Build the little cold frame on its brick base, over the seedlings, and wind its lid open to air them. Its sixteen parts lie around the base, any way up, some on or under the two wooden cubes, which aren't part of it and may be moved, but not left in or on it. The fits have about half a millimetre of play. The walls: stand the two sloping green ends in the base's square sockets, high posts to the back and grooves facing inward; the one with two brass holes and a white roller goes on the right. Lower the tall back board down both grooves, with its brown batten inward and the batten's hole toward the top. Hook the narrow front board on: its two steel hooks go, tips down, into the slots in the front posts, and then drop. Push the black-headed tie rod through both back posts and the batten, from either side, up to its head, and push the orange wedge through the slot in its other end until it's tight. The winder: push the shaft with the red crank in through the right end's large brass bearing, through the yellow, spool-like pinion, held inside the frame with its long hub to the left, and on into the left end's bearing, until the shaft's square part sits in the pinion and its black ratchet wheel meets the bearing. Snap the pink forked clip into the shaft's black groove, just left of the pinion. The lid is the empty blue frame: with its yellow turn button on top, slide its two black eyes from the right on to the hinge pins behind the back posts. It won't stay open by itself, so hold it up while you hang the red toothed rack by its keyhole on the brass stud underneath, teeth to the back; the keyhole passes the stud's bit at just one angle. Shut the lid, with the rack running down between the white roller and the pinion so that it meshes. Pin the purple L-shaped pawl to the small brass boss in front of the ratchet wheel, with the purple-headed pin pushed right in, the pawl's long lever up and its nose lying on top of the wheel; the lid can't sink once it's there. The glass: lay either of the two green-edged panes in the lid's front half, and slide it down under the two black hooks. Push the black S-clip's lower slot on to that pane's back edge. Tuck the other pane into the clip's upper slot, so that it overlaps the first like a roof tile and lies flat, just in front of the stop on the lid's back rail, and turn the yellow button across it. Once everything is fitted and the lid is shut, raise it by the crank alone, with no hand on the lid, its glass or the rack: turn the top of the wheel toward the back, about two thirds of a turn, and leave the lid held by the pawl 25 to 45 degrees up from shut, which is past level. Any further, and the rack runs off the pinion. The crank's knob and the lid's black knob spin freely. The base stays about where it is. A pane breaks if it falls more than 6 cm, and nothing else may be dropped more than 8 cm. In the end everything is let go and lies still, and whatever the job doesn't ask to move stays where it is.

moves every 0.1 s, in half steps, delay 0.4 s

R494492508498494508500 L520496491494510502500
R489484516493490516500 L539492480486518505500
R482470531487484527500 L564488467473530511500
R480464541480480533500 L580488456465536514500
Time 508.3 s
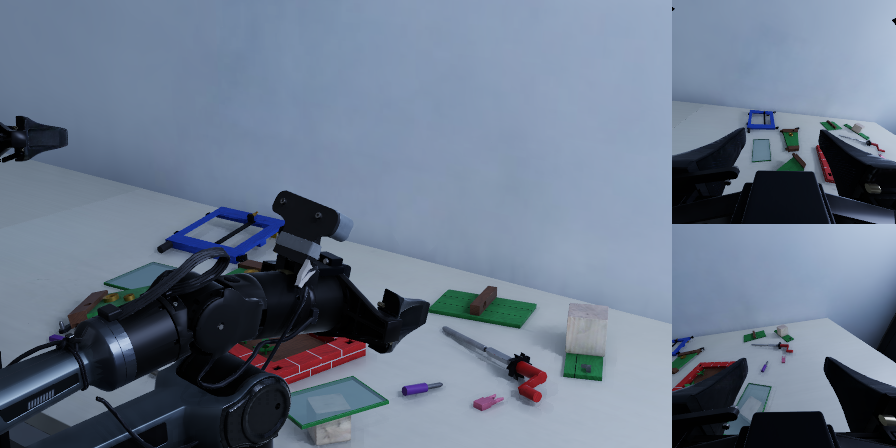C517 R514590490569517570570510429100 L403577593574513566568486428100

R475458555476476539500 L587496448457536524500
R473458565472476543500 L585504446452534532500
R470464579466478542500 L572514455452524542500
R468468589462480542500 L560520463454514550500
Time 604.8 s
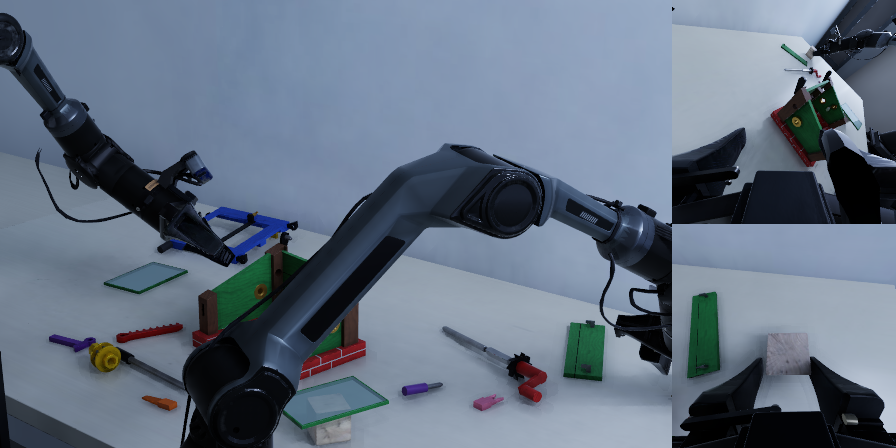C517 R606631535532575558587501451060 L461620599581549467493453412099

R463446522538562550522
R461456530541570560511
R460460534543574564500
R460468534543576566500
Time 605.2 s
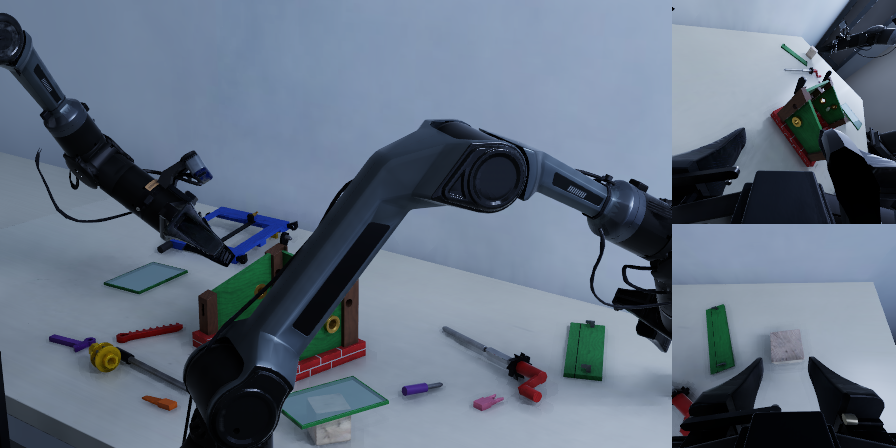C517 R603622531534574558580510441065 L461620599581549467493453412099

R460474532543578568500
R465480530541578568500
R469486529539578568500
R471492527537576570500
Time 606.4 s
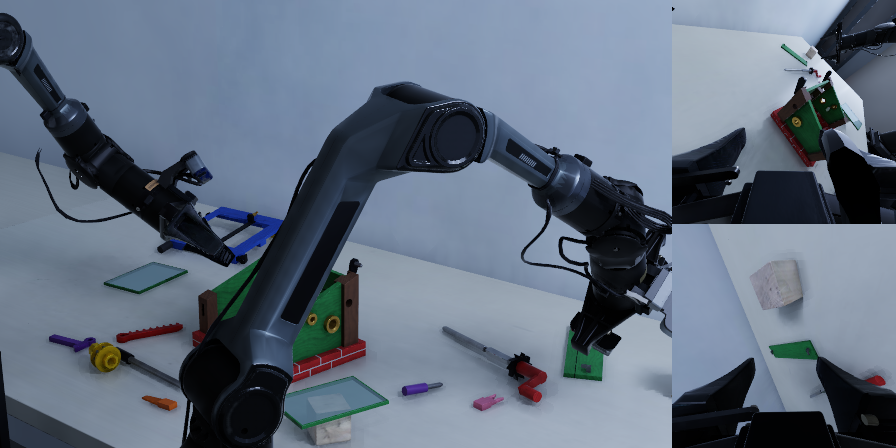C517 R583620541525575561433559455081 L461620599581549467493453412099

R473550517513562565500
R479538513510548549500
R485530511506534536500
R492518508505520520500
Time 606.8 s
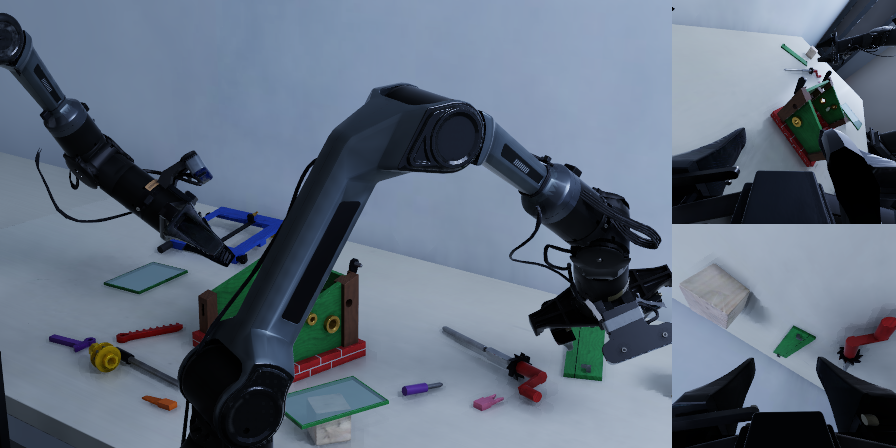C517 R577625544519577561404528496081 L461620599581549467493453412099

R496510506502510510500
R500504506
R500502506
R500502506
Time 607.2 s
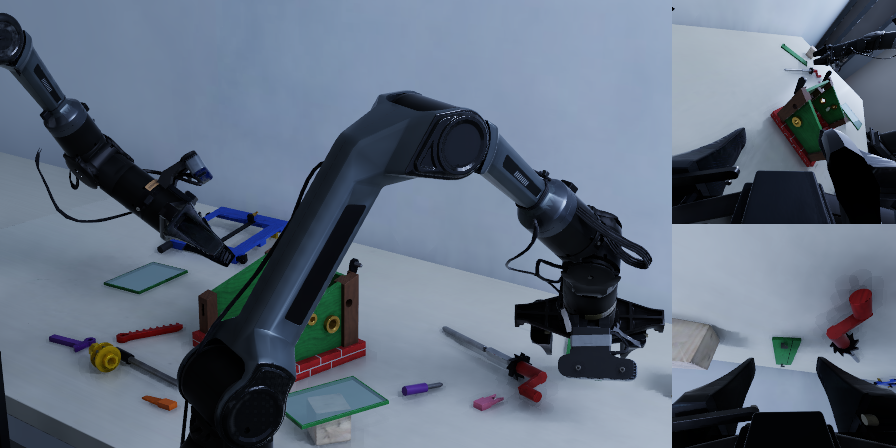C517 R574631545515579560402502521081 L461620599581549467493453412099

R500502506
R500502506
R502500504
hold
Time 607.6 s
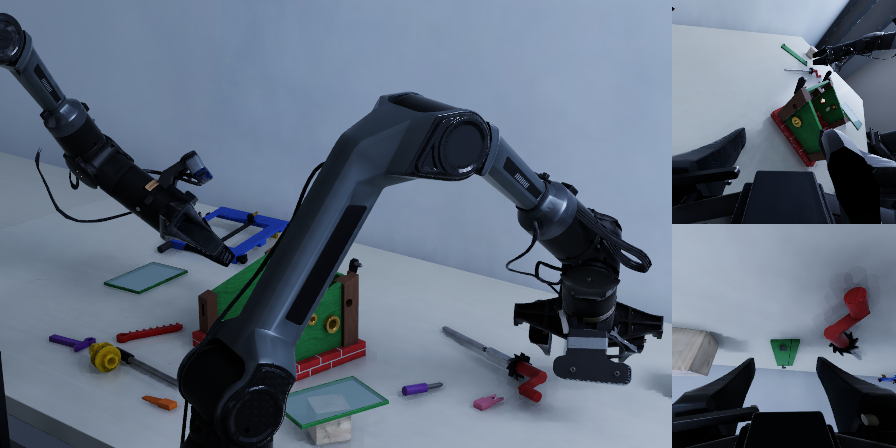C517 R573631545514579560403499524081 L461620599581549467493453412099

hold
hold
hold
hold
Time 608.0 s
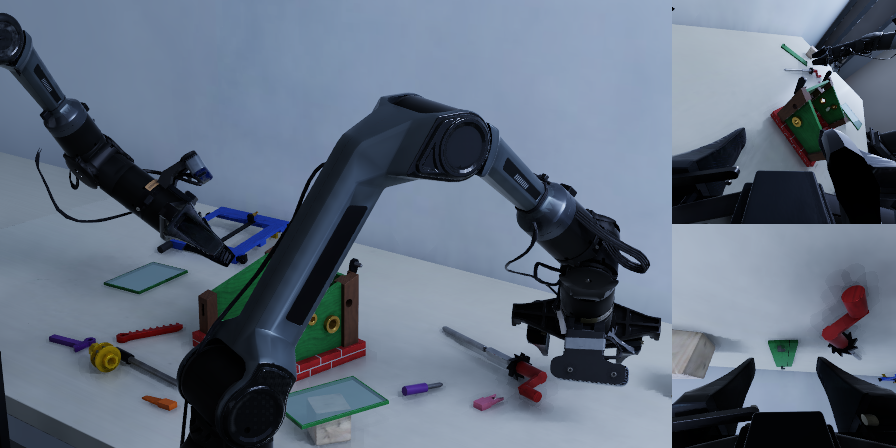C517 R573632546514579560403498524081 L461620599581549467493453412099

R502508504
R504514508
R507526516
R509534522500500498500
R507532524
R507528524
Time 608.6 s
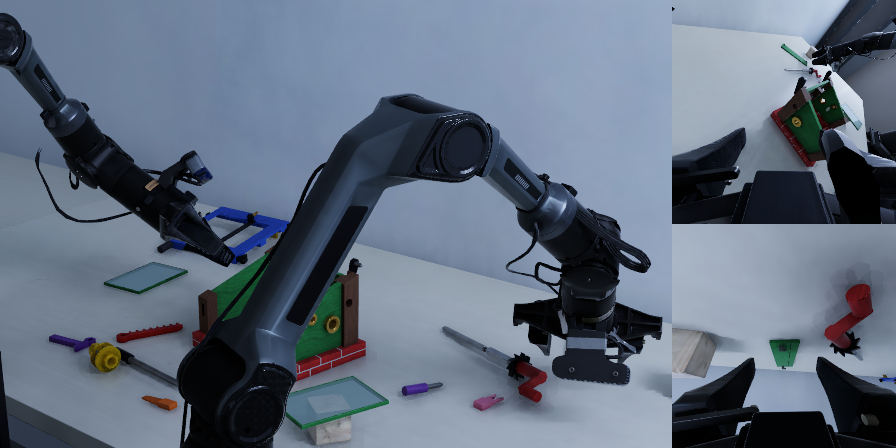C517 R574632546514579560403499524081 L461620599581549467493453412099

R505516518
R505510514
R502506508
R500506504
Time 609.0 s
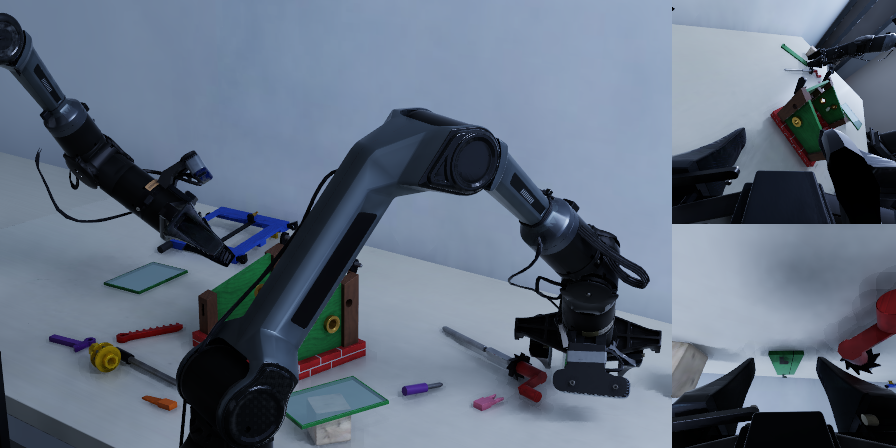C517 R575638549514579559403499524081 L461620599581549467493453412099

R498506502
R498506502
R498506500
R498506500
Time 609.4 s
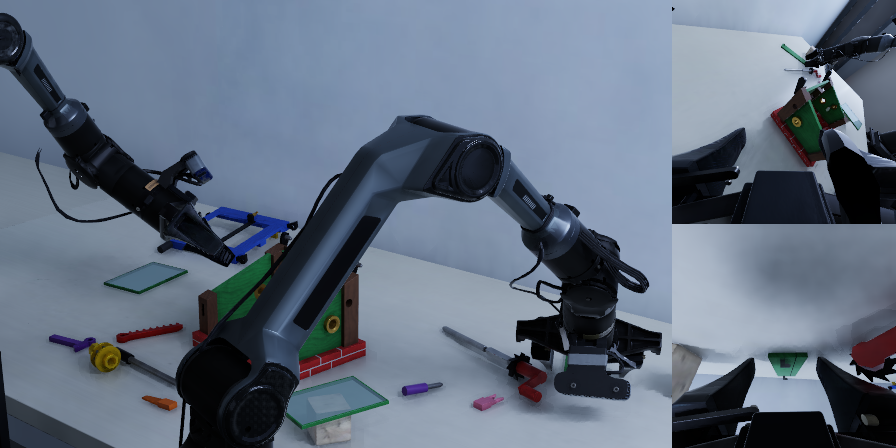C517 R576639551515579560403500525081 L461620599581549467493453412099

R498506500
R496504500
R496504500
R498504498
R498504498
R498504498
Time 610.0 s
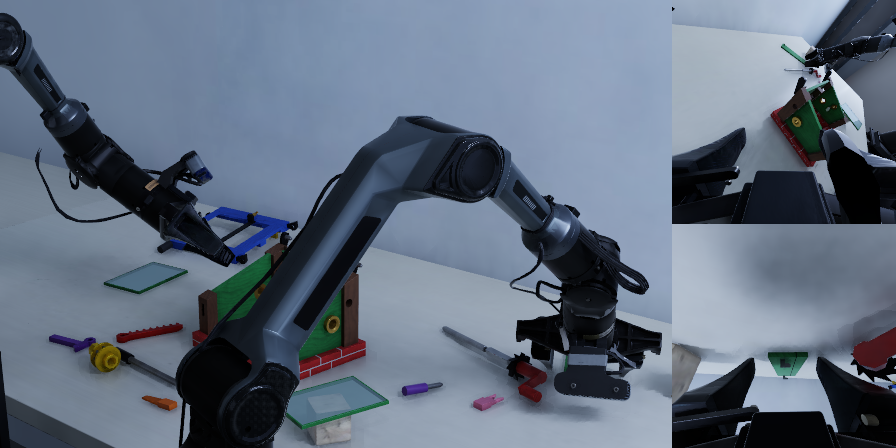C517 R576639552515578560403500525081 L461620599581549467493453412099

R498504498
R498504500
R498504498
R498504500
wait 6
R498502500500500500460
R498502498500500500460
R500502496500500500460
R502502494500500500460
R502502494500500500460
R502502494500500500460
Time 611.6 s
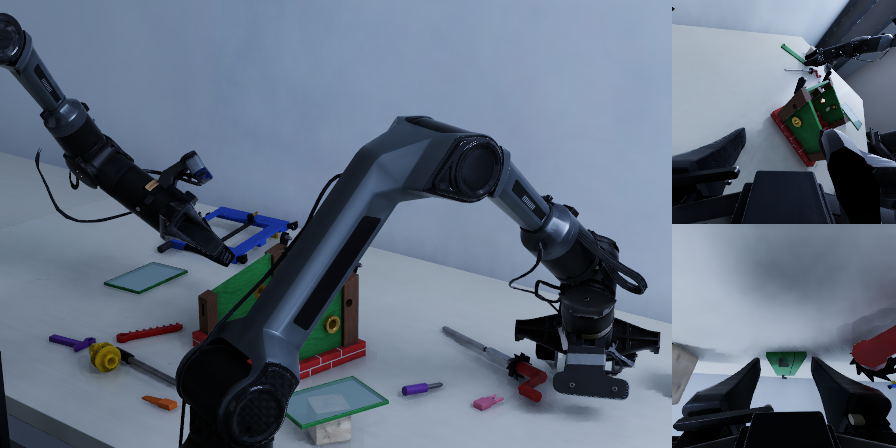C517 R575639552515578561403500524057 L461620599581549467493453412099

R502502494500502502460
R502502494
R502502494
R502502494
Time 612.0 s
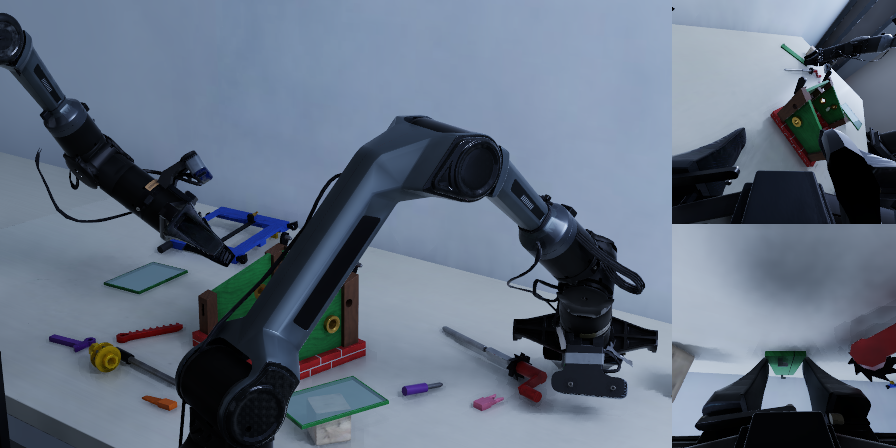C517 R575639553515578561403500524045 L461620599581549467493453412099

R502502494
R502502494
R502502494
R502502494
R502502496
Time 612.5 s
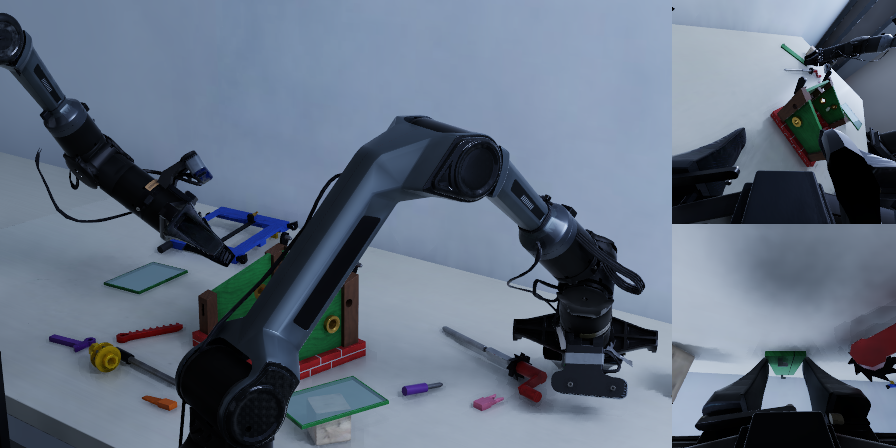C517 R575639553515578561403500524045 L461620599581549467493453412099

R502494496 L498494502492496504460
R502486496 L498488504484490507460
R502468498 L496470510465476512460
R502448500 L495450518453466516477
R489430518498490490490 L493428526437450521490
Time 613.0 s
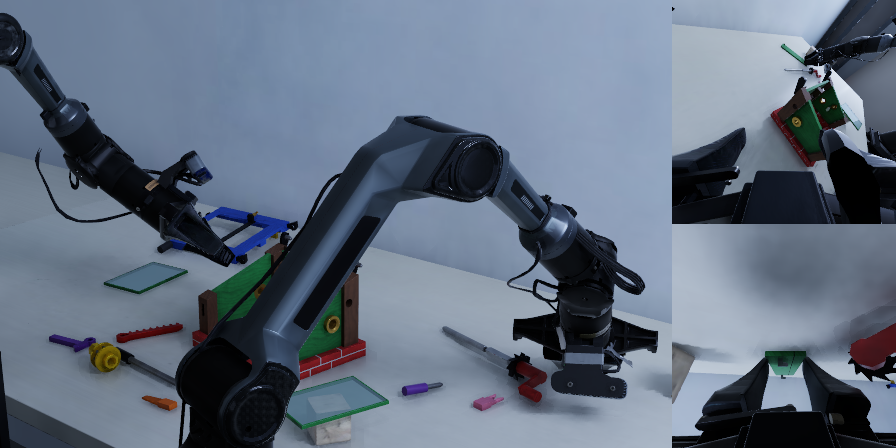C517 R575639553515578561403500524045 L461620599581549467493453412092

R476412537499476480490 L490416532425442524500
R455404568496454462490 L486412531419436524500
R433400595492436448490 L484414533417434524500
R412400614491418435490 L482416533415432522500
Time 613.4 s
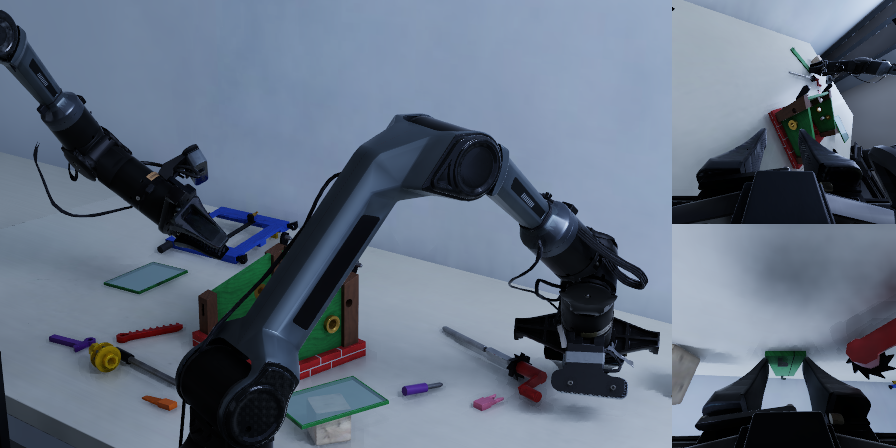C517 R575639551514579559403499525045 L461618599581549468505439421044

R404402620489410427490 L482420533415432522500
R398400617492408422490 L480424533415432520500
R396396615494408420490 L480430533415430518500
R395390611498410418490 L480440533415430518500
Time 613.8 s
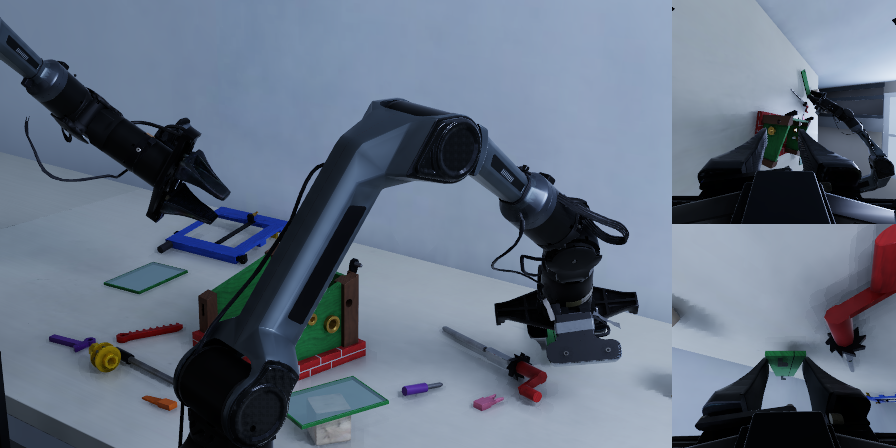C517 R570633556514581557401511508045 L459605603584548476537415462043

R391384611502412416490 L480446533415430516500
R385380605506412416490 L478464535417432516500
R377376602508412416490 L478480535417432518500
R371372596512414416490 L482502533425440518500
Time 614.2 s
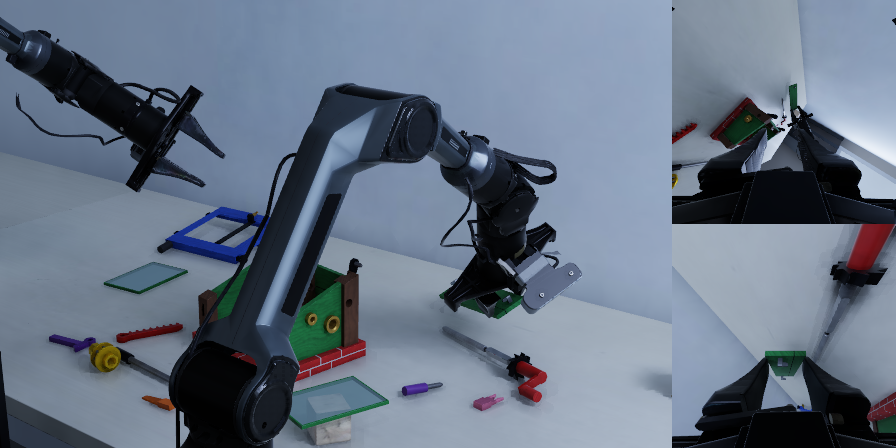C517 R550625573513582556424544452045 L456592607586549487551420531043

R365368592514416417490 L485516529433446517500
R360364583518418419490 L489522523451462514500
R354360577520420421490 L493530522465474512500
R349358567526424425490 L495524518482486509500
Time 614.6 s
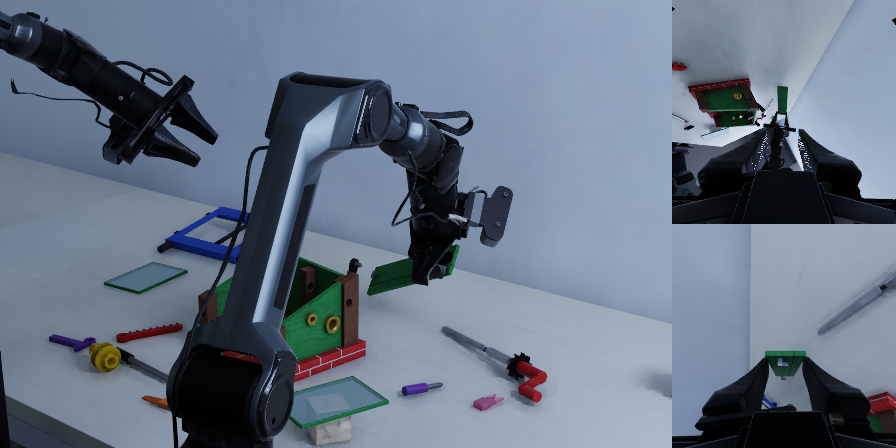C517 R535617586515579559471561426045 L454586611584553493539447576043

R347356559528426427490 L497514514494492506500
R343356549531430433490 L498504510
R340354540533432436490 L500502508
R350360531533440444490 L500502510
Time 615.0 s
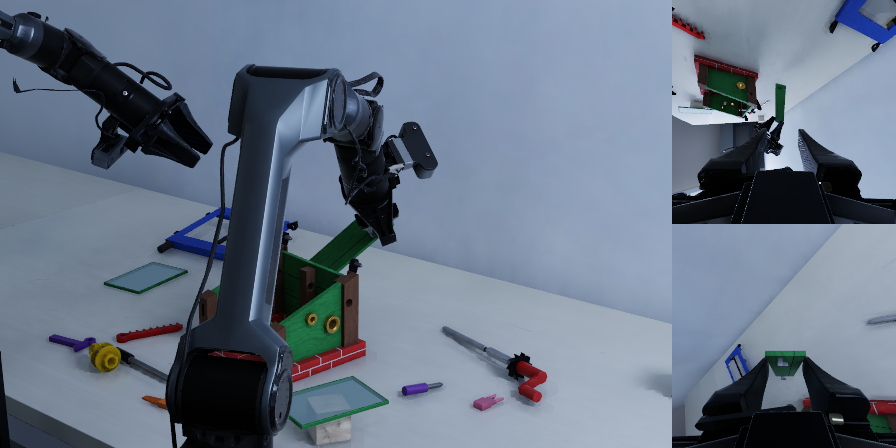C517 R511605599515572568538559429045 L452589613581559495521480596043

R363364523532448451490 L500502508
R395380515530460465490 L500502508
R420394508527470475490 L500502508
R454408506523482485490 L500500506
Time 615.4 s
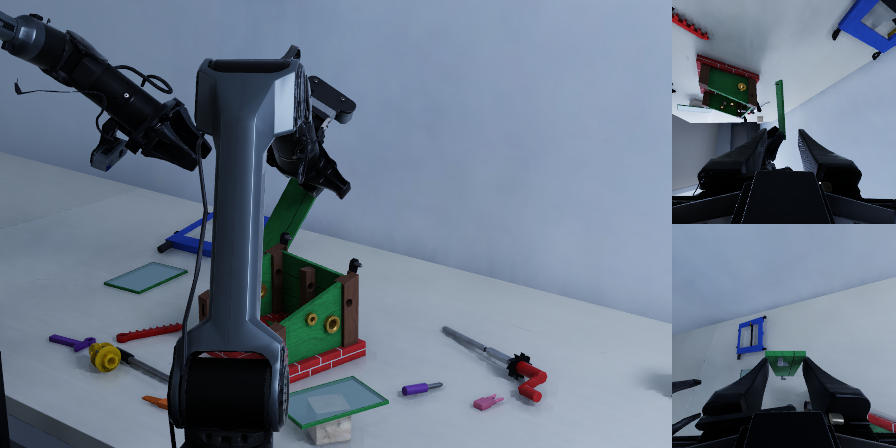C517 R490595606510563577576546453045 L452589614580560495520483597043

R472418505520490493490
R480422505518494497490
R482424505518496499490
R482424503518496499490
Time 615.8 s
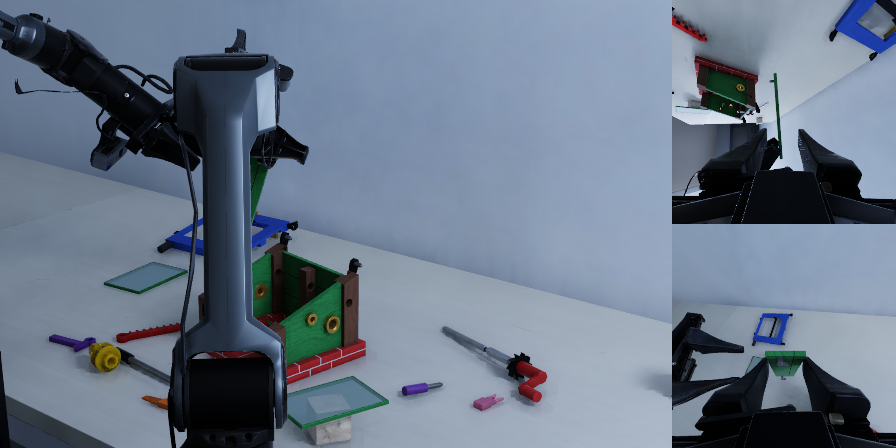C517 R472586608502556583593530478045 L452590614580560496519482596043

R484426503518496499490
R486438501514496501490
R488458501510498500490
R494482502
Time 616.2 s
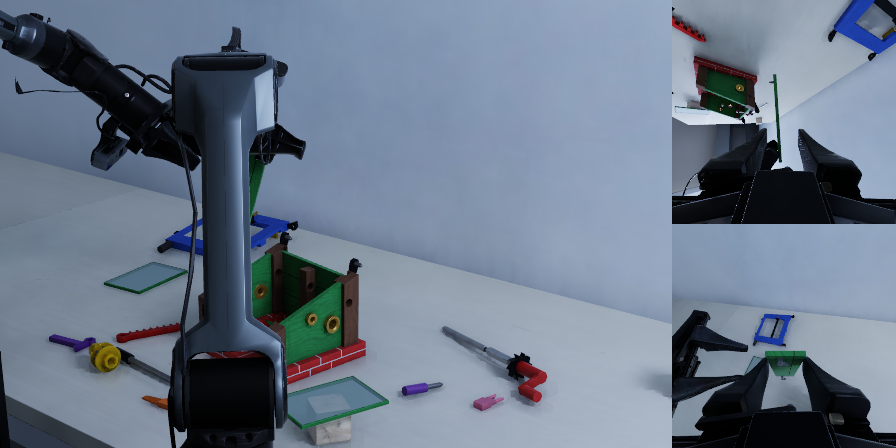C517 R471585609502555584594528480045 L452590615580560496519481596043

hold
hold
R502504500
R502504500
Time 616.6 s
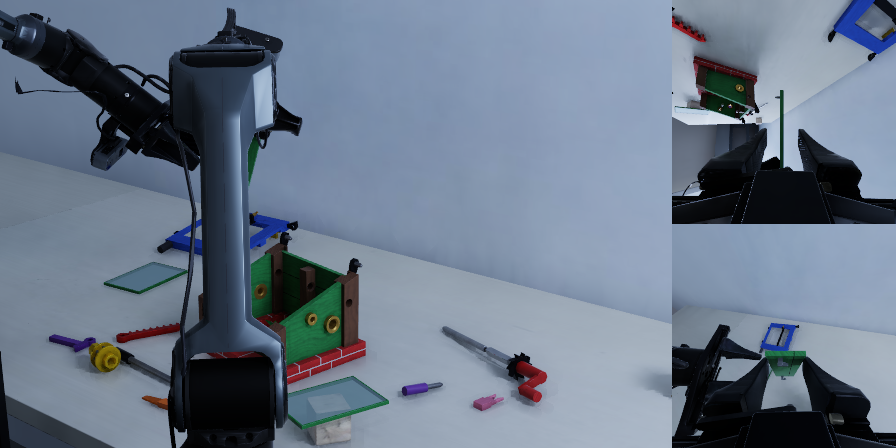C517 R469576609501549587594528483045 L452590615580560496519481596043

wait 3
L508506496498500498500
L518512495
L532522494496500498500
L543528490
L545526488
L541520490
L530510493
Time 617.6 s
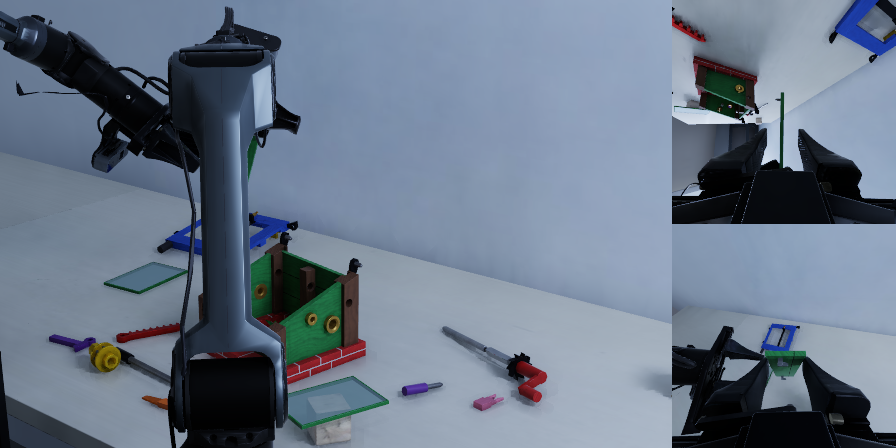C517 R469576609501549587594529483045 L452590615580561496519482597043

L522506493
L514500495
L510498494
L508496494
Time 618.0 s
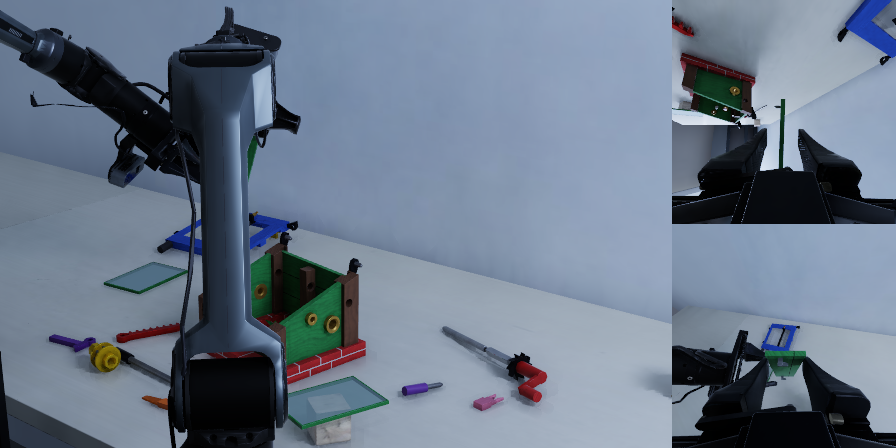C517 R469576609501549587594529483045 L458596614579561496518484597043

L508496494
L508496494
L508496494
L506496496
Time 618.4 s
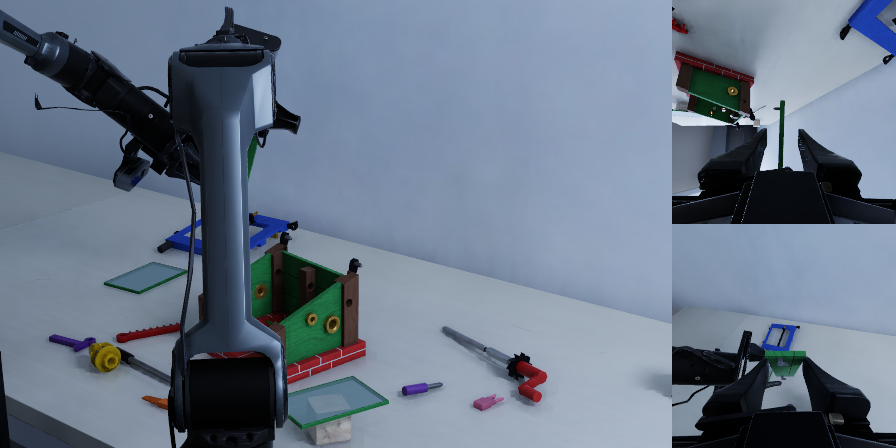C517 R469576609501549587594529483045 L460597614579561496517484597043

L504498498
L502498498
hold
L500500500498502500460
L498500500498500500460
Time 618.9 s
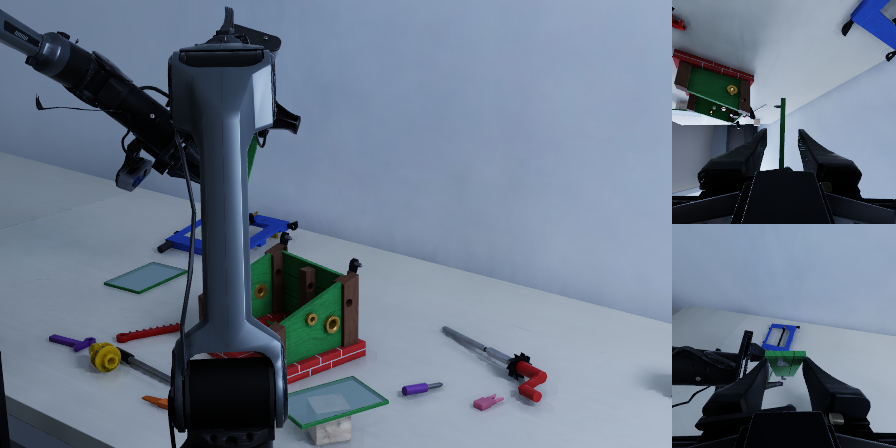C517 R469576609501549587594529483045 L461597614580560496518483597043

L498500500498500500473
L496500498498500500494
L498500500498500500496
hold
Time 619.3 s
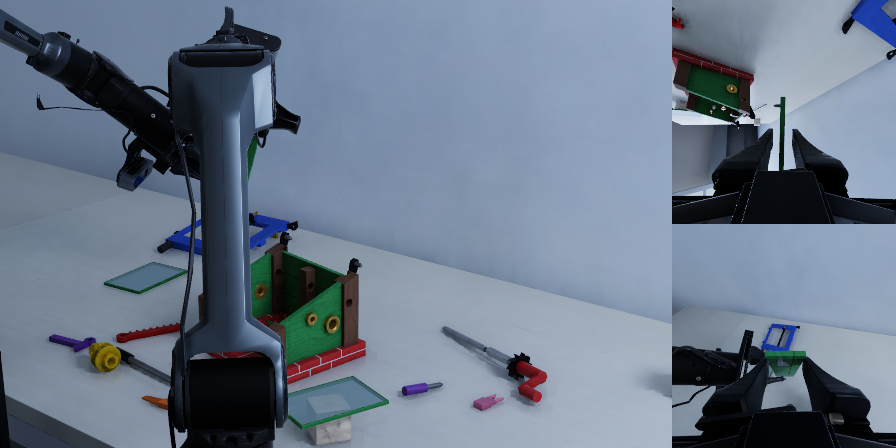C517 R469575609501549587594529483045 L461596614580560495518483597017

R500500500500500500514
R500500500500500500512
R500500498500500500510
R500500496
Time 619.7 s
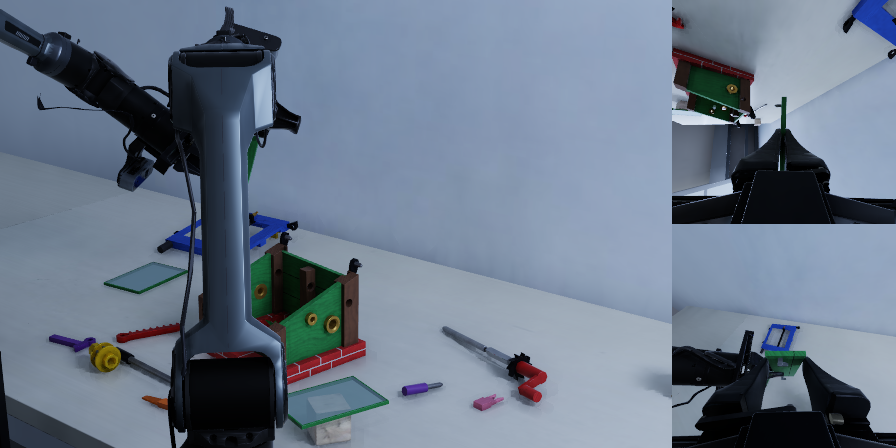C517 R469575609501548587594528483045 L461596614580560495519483597005

R499494486
R499488478
R506476460
R512464449502500498500
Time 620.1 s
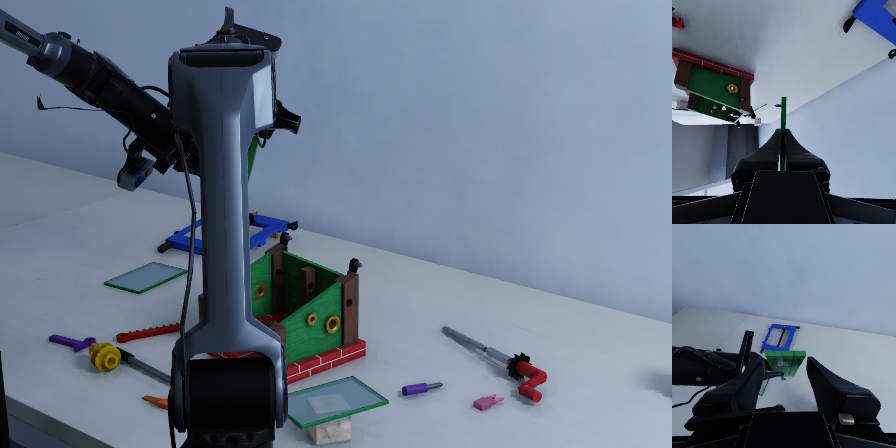C517 R469575609501548587594529483056 L461596613580560495519483597005

R535462436500502494500 L500486494508504498496
R552464426498504490500 L501472488516510497496
R582476414495506484500 L505452472536524496496
R605488403489506481500 L510434456554536493496
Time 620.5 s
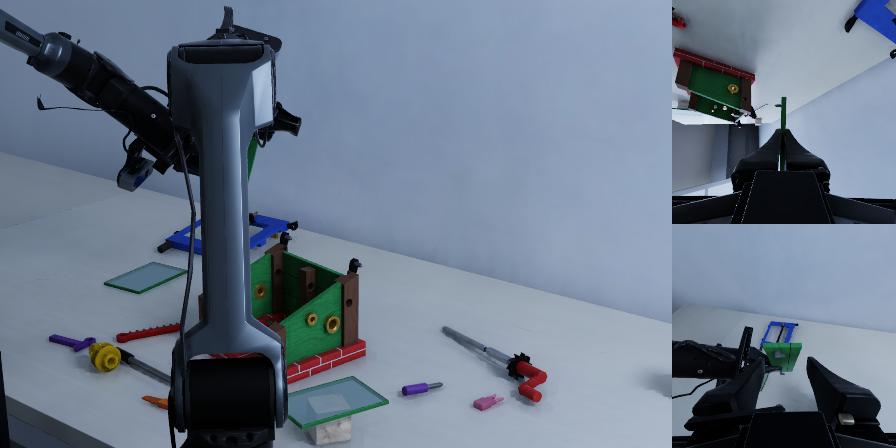C517 R470575605501550587594528483056 L461596613580560494519484597005

R613506389485508479500 L517434433572554491496
R612516381481508481500 L522440421584564492496
R598528373481506485500 L520460415590572494496
R588534368479504485500 L518474415592576496496
